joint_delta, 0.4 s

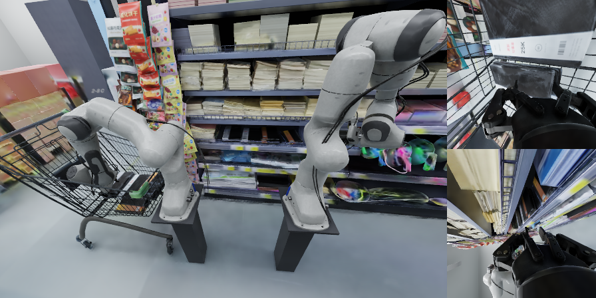R joints -97 0 36 -156 64 100 111, 323 -435 165, 62 70 -35, -23 -26 -94, 35. L joints 87 58 -8 -102 -56 155 49, 161 884 -166, 45 1 -89, -89 9 -45, 87. Camera -526 -7 689, 80 11 -58, 10 -99 -6

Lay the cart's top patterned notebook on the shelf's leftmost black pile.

R500500500500500500500501 L501513491515497495503499
